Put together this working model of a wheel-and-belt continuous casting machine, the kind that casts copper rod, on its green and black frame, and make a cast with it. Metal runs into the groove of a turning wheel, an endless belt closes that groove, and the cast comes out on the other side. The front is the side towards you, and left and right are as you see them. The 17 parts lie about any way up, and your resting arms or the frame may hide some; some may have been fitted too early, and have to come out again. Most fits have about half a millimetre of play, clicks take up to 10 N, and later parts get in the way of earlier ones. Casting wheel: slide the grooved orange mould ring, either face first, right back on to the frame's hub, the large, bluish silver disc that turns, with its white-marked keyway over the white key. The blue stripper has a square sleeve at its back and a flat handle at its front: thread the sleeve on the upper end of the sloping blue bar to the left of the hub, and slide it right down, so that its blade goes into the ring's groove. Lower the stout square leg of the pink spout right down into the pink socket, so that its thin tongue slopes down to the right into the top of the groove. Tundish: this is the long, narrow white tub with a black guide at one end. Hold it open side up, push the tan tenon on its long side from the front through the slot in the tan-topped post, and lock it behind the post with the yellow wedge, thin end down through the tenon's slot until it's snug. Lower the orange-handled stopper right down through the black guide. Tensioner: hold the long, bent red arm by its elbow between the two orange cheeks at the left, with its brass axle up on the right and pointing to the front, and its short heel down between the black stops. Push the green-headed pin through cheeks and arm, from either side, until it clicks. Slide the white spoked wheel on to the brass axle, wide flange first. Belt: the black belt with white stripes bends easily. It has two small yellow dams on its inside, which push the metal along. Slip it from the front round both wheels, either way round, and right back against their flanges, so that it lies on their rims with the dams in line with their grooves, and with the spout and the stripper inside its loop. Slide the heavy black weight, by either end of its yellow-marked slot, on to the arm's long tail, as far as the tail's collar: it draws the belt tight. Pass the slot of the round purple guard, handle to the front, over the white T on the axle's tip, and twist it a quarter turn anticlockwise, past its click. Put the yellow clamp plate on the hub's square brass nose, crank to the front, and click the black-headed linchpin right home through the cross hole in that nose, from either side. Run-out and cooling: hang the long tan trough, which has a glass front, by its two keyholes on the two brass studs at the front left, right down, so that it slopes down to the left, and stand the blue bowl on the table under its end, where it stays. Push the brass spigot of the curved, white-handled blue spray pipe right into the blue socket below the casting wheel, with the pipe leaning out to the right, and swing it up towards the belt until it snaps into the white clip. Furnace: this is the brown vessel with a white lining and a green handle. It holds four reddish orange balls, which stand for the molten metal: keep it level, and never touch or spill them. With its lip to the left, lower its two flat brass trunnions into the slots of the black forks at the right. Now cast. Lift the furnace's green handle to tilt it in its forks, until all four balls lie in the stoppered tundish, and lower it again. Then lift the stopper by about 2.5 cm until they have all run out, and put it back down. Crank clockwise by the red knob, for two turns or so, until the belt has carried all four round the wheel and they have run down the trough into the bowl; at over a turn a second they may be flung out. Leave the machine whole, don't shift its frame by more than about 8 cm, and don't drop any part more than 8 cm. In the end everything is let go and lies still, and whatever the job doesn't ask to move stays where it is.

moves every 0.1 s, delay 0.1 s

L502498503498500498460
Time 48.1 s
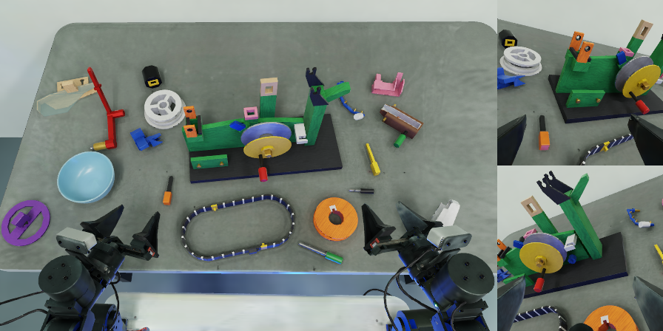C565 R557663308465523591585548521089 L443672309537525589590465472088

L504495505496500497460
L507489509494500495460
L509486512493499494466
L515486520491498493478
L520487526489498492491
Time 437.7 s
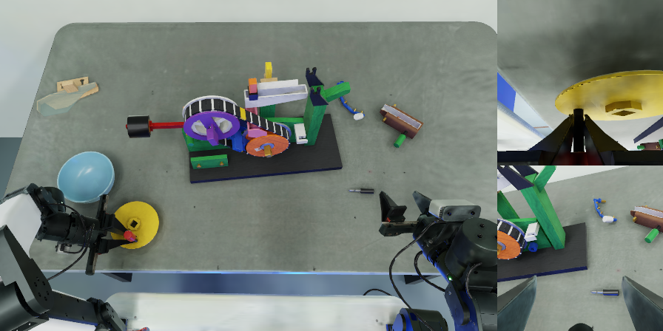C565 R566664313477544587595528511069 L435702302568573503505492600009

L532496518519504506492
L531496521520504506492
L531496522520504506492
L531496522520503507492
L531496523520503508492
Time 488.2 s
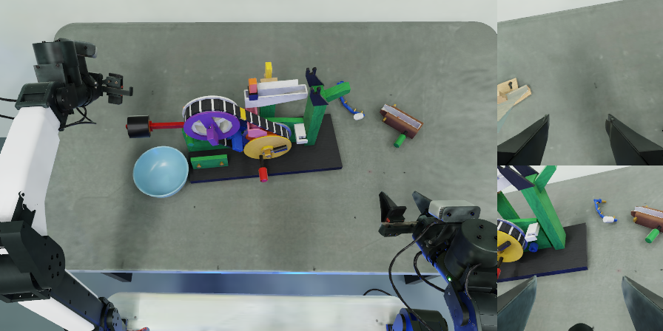C565 R566664313477544587595528511069 L418661380503570571599509487048

L464497520507496500500
L476498514506497500500
L480502514506498500500
L476507516506497499500
L467513518506495499500
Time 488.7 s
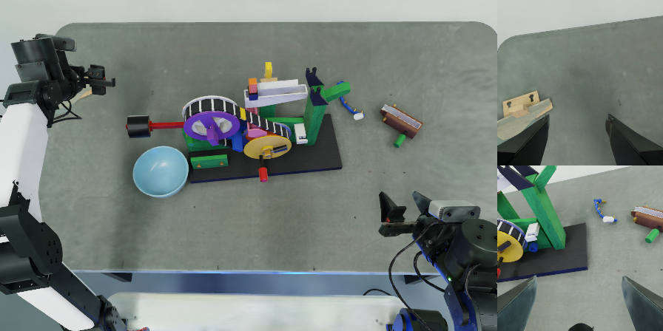C565 R566664313477544587595528511069 L405662387498564577599509494048

L477509512504496500500
L483513511504496499500
L482520512505495498500
L476528514505494497500
L482518510504495498500
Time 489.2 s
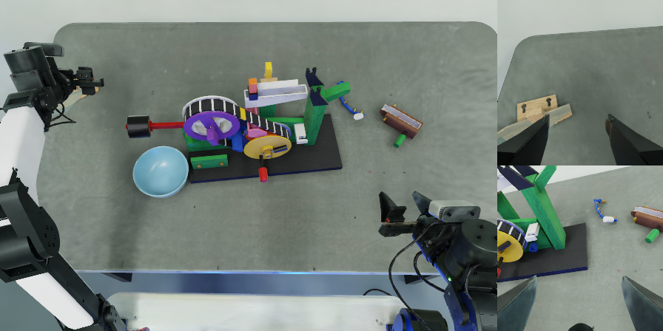C565 R566664313477544587595528511069 L394672392493560580600508503048

L484516509505495498500
L482521509505494498500
L478531508505493498500
L483521505503495499500
L483518505505495499500
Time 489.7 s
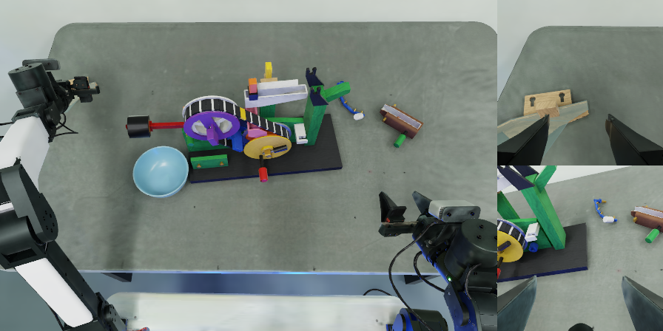C565 R566664313477544587595528511069 L386683395488556582599504512048

L481520505505494499500
L479527503505493498500
L485519502503495498500
L488513503504496499500
L489512504503497499500
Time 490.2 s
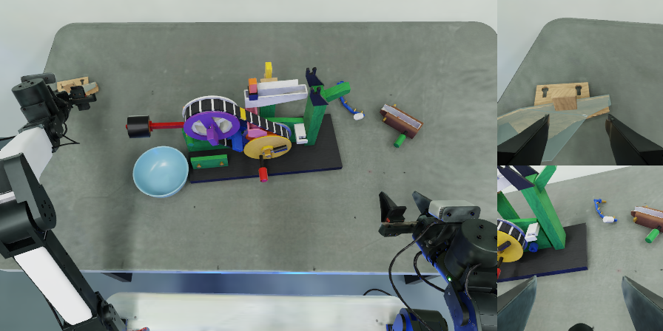C565 R566664313477544587595528511069 L380691396483551584598501519048

L489514503502497499500
L490513502502497499500
L492509502502497500500
L495506501
L496505503
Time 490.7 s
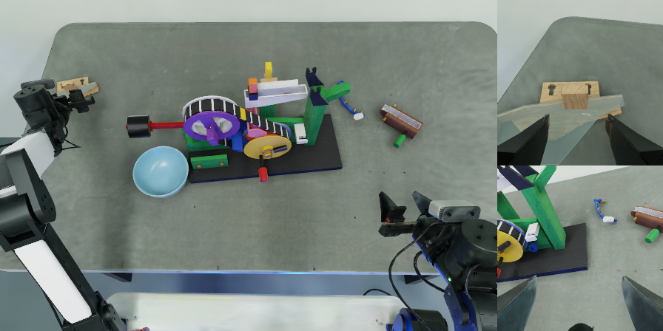C565 R566664313477544587595528511069 L377696397481550585598500522048

L497505505
L496505507
L496503508
L497503506
L498503503
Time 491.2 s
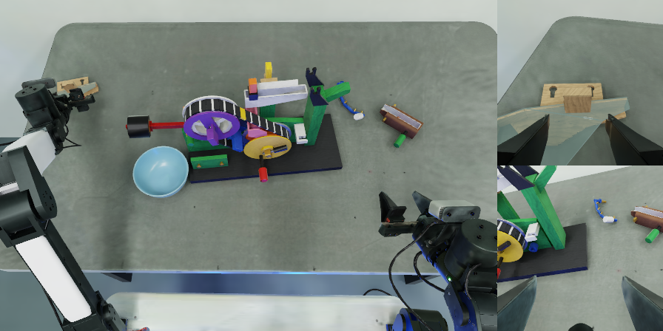C565 R566664313477544587595528511069 L375698399481549585597500522048

L498503502
L498502501
L499502501
L499502501
L498502501
L498502501
L499502501
L499502501
L499502501
L499502500
L498502500
L499502500
L499502501
L499502501
hold
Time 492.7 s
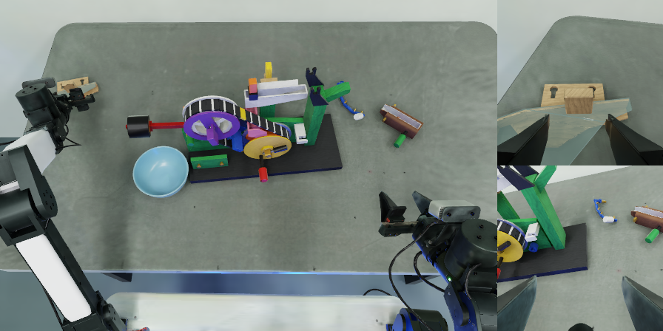C565 R566664313477544587595528511069 L375698400480550585597500523048

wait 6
L499504506
L498508513
L497511515
L498510514
L498507511
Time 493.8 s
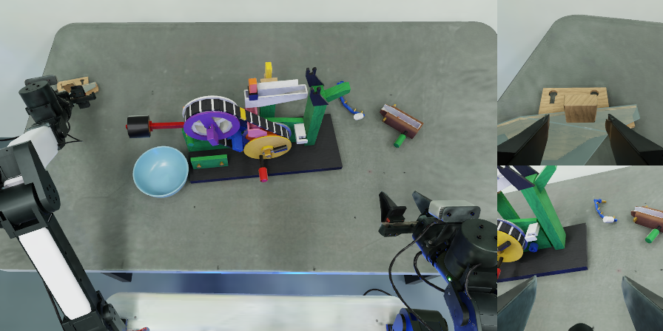C565 R566664313477544587595528511069 L374702405480549585597500523048

L499505509
L500504507
L500504506
L500505506
L499505507
